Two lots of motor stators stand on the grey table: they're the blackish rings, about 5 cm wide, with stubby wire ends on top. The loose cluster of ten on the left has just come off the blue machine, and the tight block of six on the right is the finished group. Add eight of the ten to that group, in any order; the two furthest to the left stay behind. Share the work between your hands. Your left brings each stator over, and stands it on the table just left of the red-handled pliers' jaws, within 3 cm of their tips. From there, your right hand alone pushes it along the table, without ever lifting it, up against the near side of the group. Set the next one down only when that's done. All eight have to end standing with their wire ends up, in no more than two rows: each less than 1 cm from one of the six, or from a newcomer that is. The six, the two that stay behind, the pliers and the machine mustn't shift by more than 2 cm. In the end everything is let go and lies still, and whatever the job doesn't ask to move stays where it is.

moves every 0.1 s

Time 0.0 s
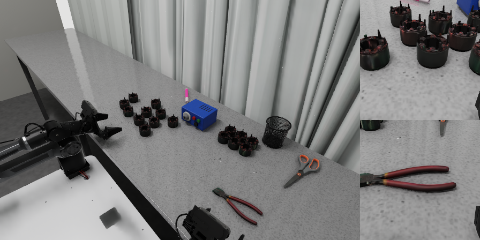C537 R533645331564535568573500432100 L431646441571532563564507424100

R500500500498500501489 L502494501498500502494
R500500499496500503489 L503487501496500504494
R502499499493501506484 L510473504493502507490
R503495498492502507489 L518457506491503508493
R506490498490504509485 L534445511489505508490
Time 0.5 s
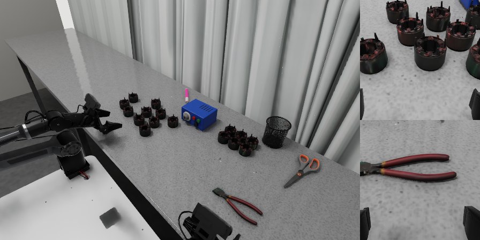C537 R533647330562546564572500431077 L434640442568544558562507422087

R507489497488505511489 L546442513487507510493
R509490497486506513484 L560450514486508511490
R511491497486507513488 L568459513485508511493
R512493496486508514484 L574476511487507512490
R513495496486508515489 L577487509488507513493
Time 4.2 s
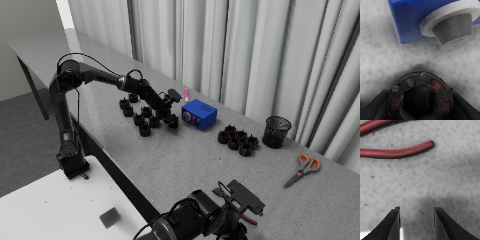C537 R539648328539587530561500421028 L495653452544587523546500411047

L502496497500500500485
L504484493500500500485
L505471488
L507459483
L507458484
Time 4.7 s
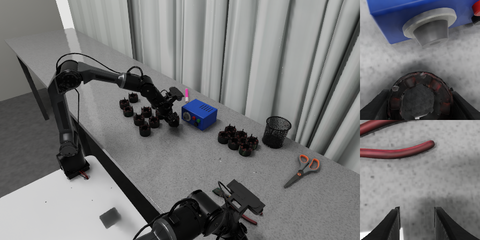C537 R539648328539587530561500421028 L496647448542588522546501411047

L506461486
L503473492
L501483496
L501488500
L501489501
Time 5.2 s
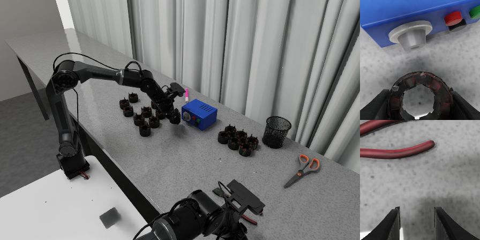C537 R539648328539587530561500421028 L497642445541588522546500411047

L501489501
L501489501
L501490501
L501493500
L501497500
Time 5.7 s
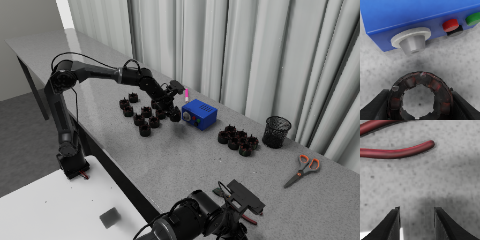C537 R539648328539587530561500421028 L497639446543587523546501411047

hold
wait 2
L503500490500503500490
L507501481500506500490
L512501464500511500490
L516502453500514500490
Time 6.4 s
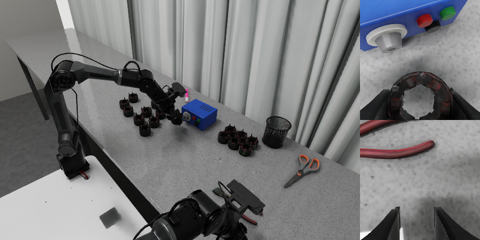C537 R539648328539587530561500421028 L500639438545587520539500408047

L521503439500518500490
L524504430500521500490
L525506425500523501490
L525508424501523501490
L525508424500523501490
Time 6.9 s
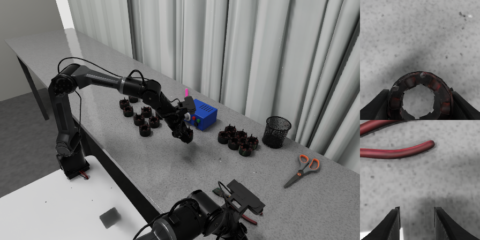C537 R539648328539587530561500421028 L510639409550586506510501400047

L524507423500523501490
L524507423500523501490
L523508423500523501490
L520513433499520501490
L516517442499517501490
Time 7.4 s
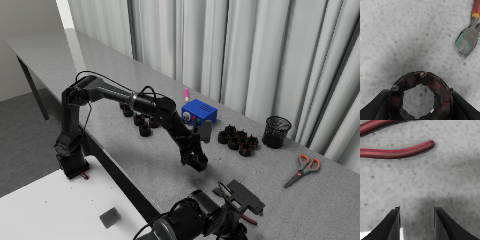C537 R539648328539587530561500421028 L520643379549587491479502402047

L511520460499512501490
L507520474499508501490
L504516486499504500490
L504512492498502498490
L503511494497501497490
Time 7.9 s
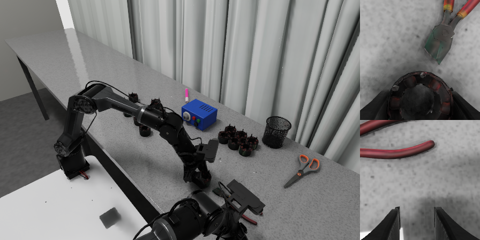C537 R539648328539587530561500421028 L522652372546588488470502405047

L502513495498501498490
L501509496498501499517
L500503496498500499517
L499498497498500499512
L498494497
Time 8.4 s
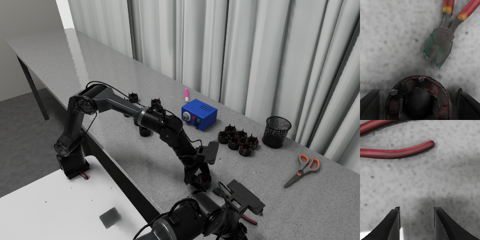C537 R539648328539587530561500421028 L523653371548587487470502405062

L493485500
L490475503
R495501506500495500500 L481465506
R490502512500491500500 L475459509
R482503521500484500500 L463466521499495501500
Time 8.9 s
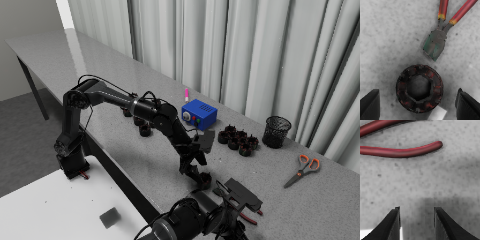C537 R537648330537587532565500424028 L518641373549586487470502405062

R476504528500479500500 L453479533499491503500
R472506532500476500500 L446494545499487503500
R470507534500475500500 L444503553499484503500
R470508535500474500500 L445506557499482502500
R470508536500474499500 L447507557499482501500
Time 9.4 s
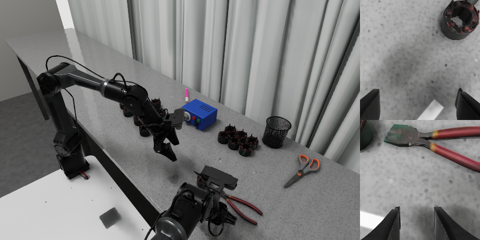C537 R526649343523587543588500452028 L496635391550587495488501401062

R474508539500476499500 L447507556499482501500
R477507542501478500500 L447507556500482502500
R488505537502486500500 L447508556500482503500
R497502531503493499500 L446509556500482504500
R500500519502497499500 L445513556500483505500
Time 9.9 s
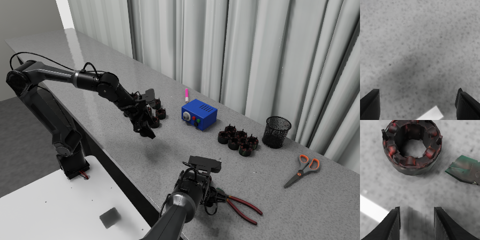C537 R520653357513588545596500473028 L474631416553584508515501401062

R500498511 L445516554499484506500
R500497505 L454520547499486507500
R499497503 L462523539498488507500
R499497502 L478527526498492506500
R499497502 L490531516497496506500
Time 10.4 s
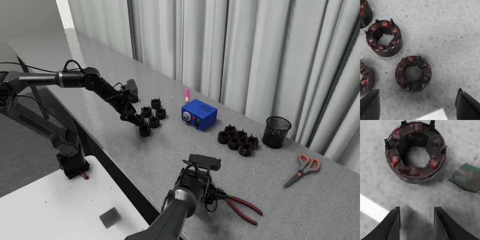C537 R520654359512588545596500473028 L457633434550585520533503406062

R500497502 L498527507496498505500
R500498501 L502521502496500504500
L502518500496500505500
L502518499496500505500
L502518499496499505500
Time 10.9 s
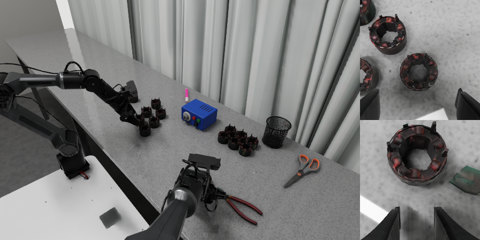C537 R520653359513588546596500474028 L457635435550585520533502406062

L502518499496499505500
L502515499497500504500
L501510500498500503500
L500505500
L500502500
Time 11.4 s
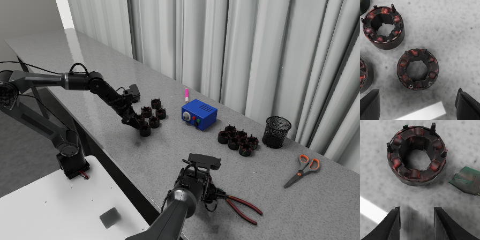C537 R520653359513588546596500474028 L457639435546587517533501406062

hold
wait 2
R502502508 L503506501
R505503515 L507513503
R508503523501500500500 L512521504
R509503526 L515526505
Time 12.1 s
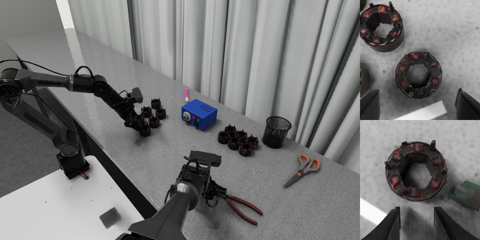C537 R521654364513587547596500473028 L460644436545587517533501406062

R509501528 L516527505
R508500528 L516525505
R508498529 L513518504
R508496530 L511513503
R508495530 L507506501500500498468
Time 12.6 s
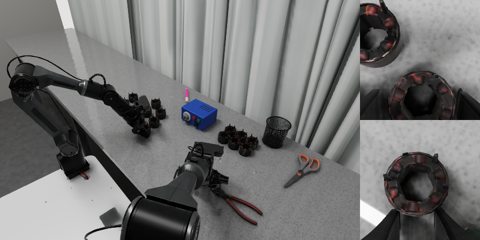C537 R525654374513588546596500474028 L465653438545588517534501406056

R507495529 L503502499500500498468
R507494528 L501499499500500499482
R507494528502499500500 L500499499500500499486
R507493528 L501496498500500499486
R506492528 L502493498501500499486
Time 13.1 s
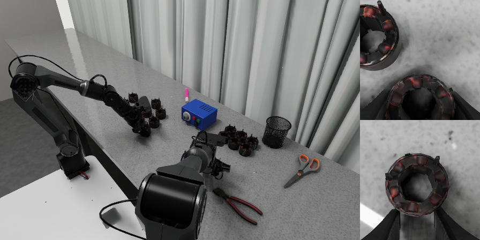C537 R528654385513588546597500474028 L465654438545587517534501406046

R506492527 L503488496
R506492527 L505483495
R505493526 L506477493
R505492526 L507471494
R505490525 L508469494
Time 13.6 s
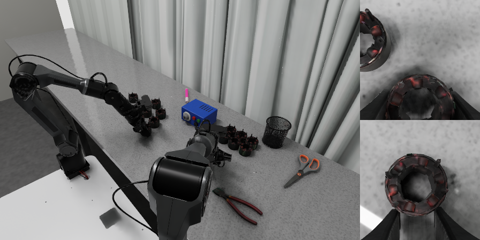C537 R531653396512588546597500474028 L467650435544589516534500406046

R505489525 L508467494
R506489525 L507469494501500497490
R506489525 L507471494501500497490
R506487525 L505475495502500497490
R506486525 L504477496502500497490
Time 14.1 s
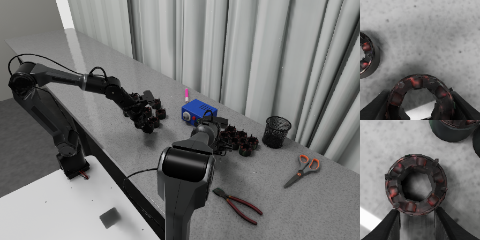C537 R533653407512588545597500474028 L470644432544589516534500406046

R506485525503500499500 L503481499502500497490
R506484524503500499500 L502483501502500497490
R505483522503500499500 L501485501502500497490
R505482519503500499500 L501486501502500497490
R503482512503500499500 L501486501502500497490
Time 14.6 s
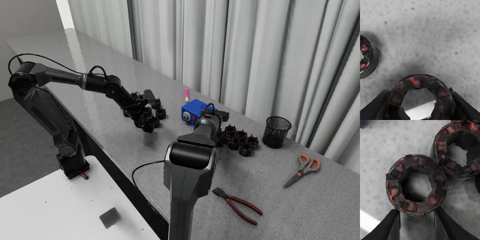C537 R536653416512588545597500474028 L470643432544589516534500406046

R501483506503500499500 L501486502502500497490
R498483497503500499500 L500488502502500497490
R497484492504500499500 L500492501
R496484487504500499500 L500496501
R496482485504500499500
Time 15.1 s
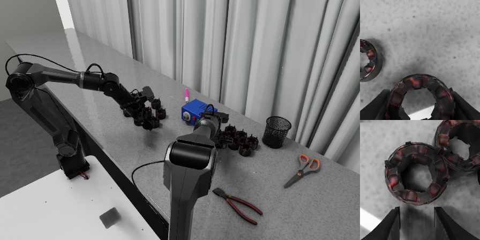C537 R535654414512589544597500474028 L470639432546587517534500406046

R497479490504499499500
R498479495504499499500
R498480497504499499500
R498481498504499499500
R498482498504500499500
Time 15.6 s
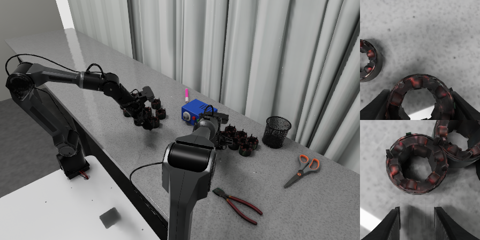C537 R535653413512589545597500474028 L470639432546587517534500406046

R498482498504499499500
R499485499503500499500
R499491499
R499497499
hold
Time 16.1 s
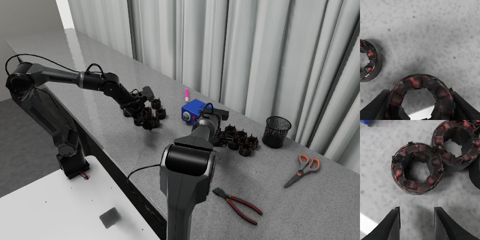C537 R535649412513587548597500474028 L470639432546587517534500406046

hold
hold
R501501490500502500500 L506500493500502500490
R502501480500504500500 L511500487500504500490
R503501463500509500500 L520500476500507500490
R506500452501512500500 L526503469499509501490
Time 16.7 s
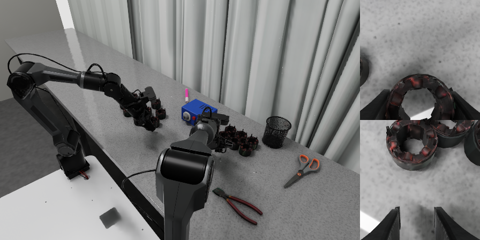C537 R534649403515588546595500470028 L474638427548586515529501404046

R508501437501516500500 L533504460499511501490
R510501428501518500500 L539503454500513501490
R511503423500519500500 L543502449500514500490
R511504422499519500500 L545501447500515500490
R511505422499520500500 L545501446500516500490
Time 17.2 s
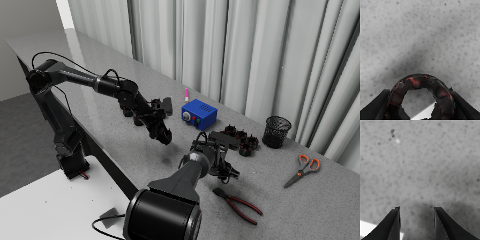C537 R535647372526586544585502447028 L491638408549587505509501400046

R510507420497520500500 L545499446500516500490
R509509418496519501500 L543498445500516500490
R509510418495519501500 L541498444500517500490
R508511426494517502500 L540498444499517500490
R505511435494514503500 L540498444499517500490
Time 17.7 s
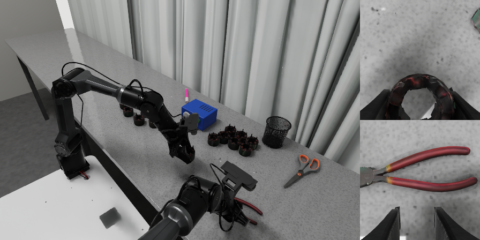C537 R539645339539584537567502426028 L511640386549587494485502401046

R503511452494510503500 L535502450499515500490
R502511465494506504500 L530506455499513499490
R501511482495503504500 L518508468499509499490
R501512492495501505500 L510508478499506499490
R500512498496500505500 L504505487498503498490
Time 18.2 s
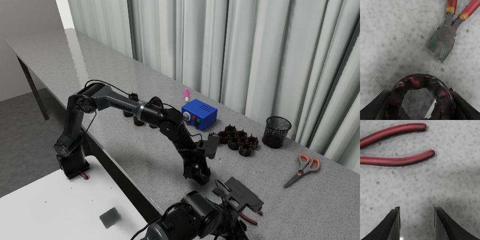C537 R539644328543584534561500421028 L522649373544589489470503405046

R501511499496500505500 L502501492497501497490
R501511500496500505500 L501498494497501496490
R501511500496500505500 L500500495497501496490
R501510500496501505500 L499496496497500497517
R501507500497500504500 L499491496497500497517
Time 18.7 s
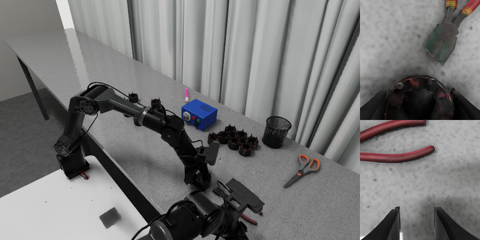C537 R539646328541586532561500421028 L523654372546588488469503405055

R501504500 L498483496497500497512
L497479497
L492469500
L487459502
L477452507498499499500
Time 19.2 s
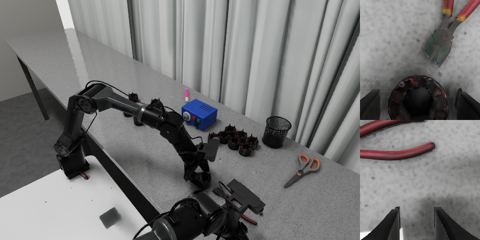C537 R539647328539587531561500421028 L522649372547588487469502405062

L471447511
R494500507500498500500 L461456528498496500500
R487502513500495500500 L452469544499493501500
R477504523500491500500 L448485559499490501500
R472505528500488500500 L447494565499489501500
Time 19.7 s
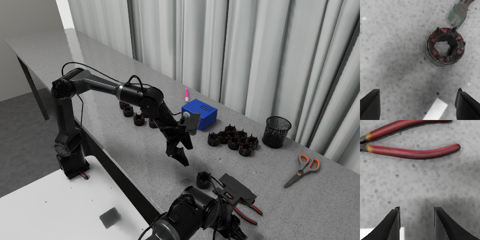C537 R534647334536587535568501427028 L506636387548587491476503403062

R467507532500486500500 L449497567499489500500
R465508535500485499500 L451498566498489499500
R465508537500484498500 L451499565498489499500
R466507540501484498500 L451500564498489500500
R475505541501486498500 L451502564499490500500
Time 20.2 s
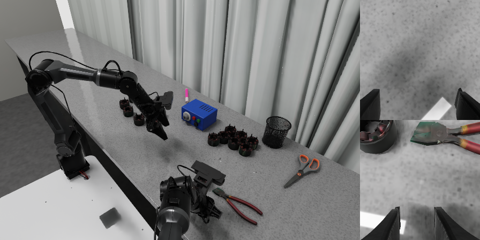C537 R518651349525588540583502444028 L487634417550587499493503400062

R483503541502487497500 L451503563499490501500
R496502533502492497500 L451506562498490502500
R504501526502495497500 L451508560497490503500
R506499515502497497500 L458511551496492502500
R506496507502498497500 L465514543495493502500
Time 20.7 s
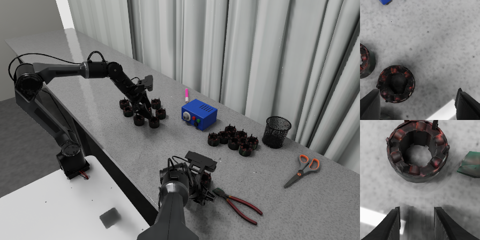C537 R516654360522588542587502451028 L469633446550586510509506401062

R504496502501498497500 L479518526495496502500
R503496501501498497500 L491522512494497501500
R503496500501499497500 L498521500493499501500
R503496500502499498500 L501517496493499501500
R502496500 L501513494493499501500
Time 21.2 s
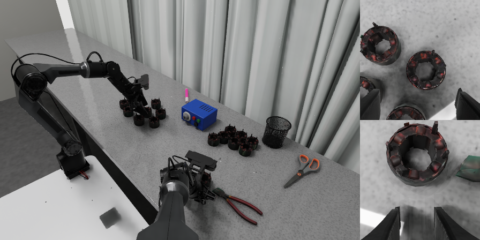C537 R517654361523588542587501451028 L465636453550586511510507401062

R501496500 L501511493493499501500
R501498499 L501511493493499501500
L501511493493499501500
L500509494494499501500
L500506495496499501500
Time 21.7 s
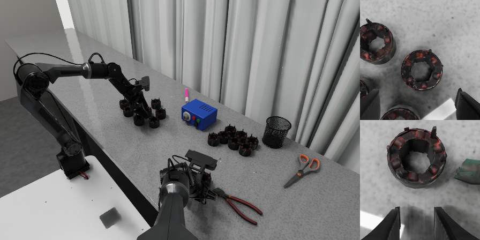C537 R517653361523587543588501452028 L466638452549587508511503401062

L499503497
L499502497
L500501498
L500501498
hold
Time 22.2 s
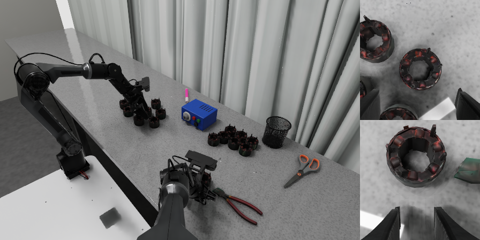C537 R517653361523587543588501452028 L465639452549587507512501401062

hold
hold
R504501507 L504506500
R508502515 L508512501
R510503522 L514521501
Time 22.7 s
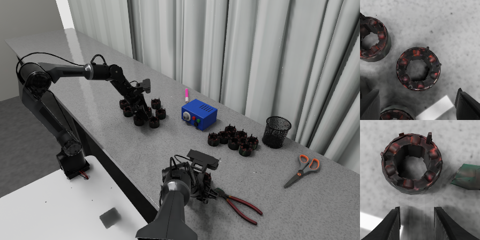C537 R519654363524587543587500451028 L466642451547588506512500401062

R510502526 L519526502
R511500528 L520526502
R511498528 L519524503502501498500
R511497528 L516518503502501498500
R511495530502499500500 L513513502503501498500
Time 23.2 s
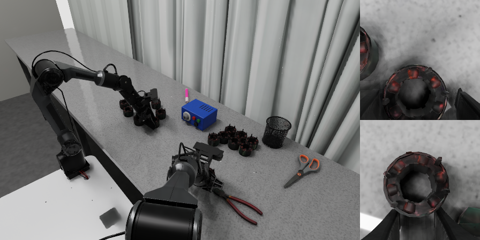C537 R524655372524588541588499452028 L473653451547588505513498401062

R511494530 L508505502503501498469
R510493530 L505501502503501498469
R510493529503499501500 L503498501503501499482
R511492529 L502498500502501499485
R511491529503500501500 L502496501502501499485
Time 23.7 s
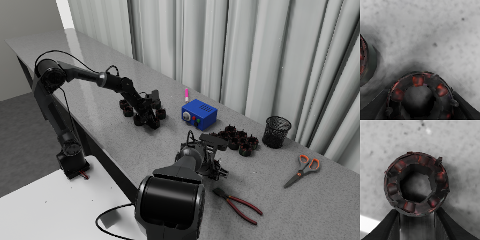C537 R529654382524588541588499453028 L474654451548588505513499401046

R511491529503500500500 L503493502502501499485
R511490528503500500500 L503488500
R511490527503500501500 L504482498
R510490526503500501500 L506476495
R510490526503500501500 L507470495503501498490
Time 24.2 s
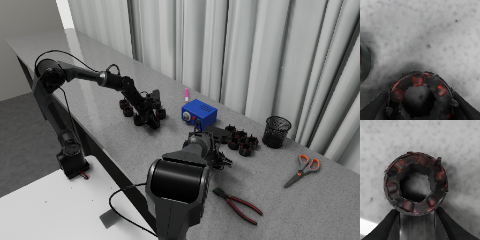C537 R534654392524588541588498453028 L475652450546589504513498401046

R510488527503500501500 L507467494503501497490
R511487527503500501500 L507466494503501497490
R511486527504500500500 L507468494504500497490
R511485526504500500500 L507470495504500497490
R510484526504501500500 L506473496504500497490
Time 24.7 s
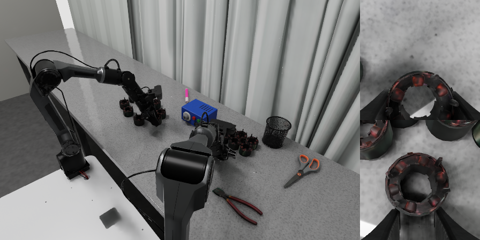C537 R540654401524588540588498453028 L477645446546589504512498401046

R510483526504501501500 L505475498504500496490
R509483524504501501500 L504479500504500496490
R508483522505500501500 L503482502504501496490
R504483515505500500500 L503483503504501496490
R501483509505500500500 L502484504504501496490
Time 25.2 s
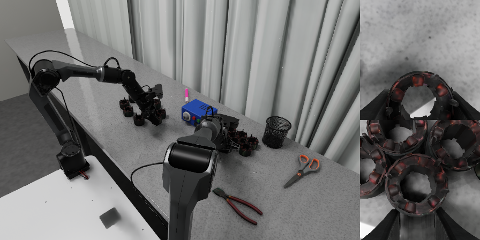C537 R543654408524589540588498453028 L477643445545589503512498401046

R497483502505500500500 L503484504504501496490
R494483497505500500500 L503484504504501496490
R492484492505500500500 L502486504504500497490
R490482490505500500500 L501492503503500498490
R492480495506500500500 L500497502
